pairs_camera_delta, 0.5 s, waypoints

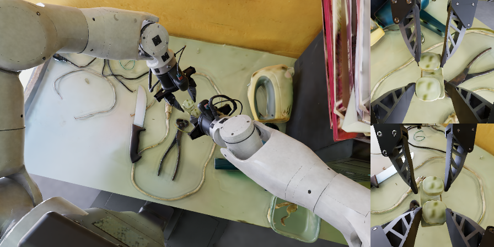R 39 -26 762, -39 -28 88, 79 -60 16, 33. L 5 -65 771, 39 64 66, -75 64 -17, 45. Camera 842, 0 -26 -97

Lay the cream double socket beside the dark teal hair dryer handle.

R: position x=+0 y=+0 z=+0 rotation rx=+0.0 ry=+0.1 rz=+0.0 grip=-33 | L: position x=-16 y=-29 z=-38 grip=+1
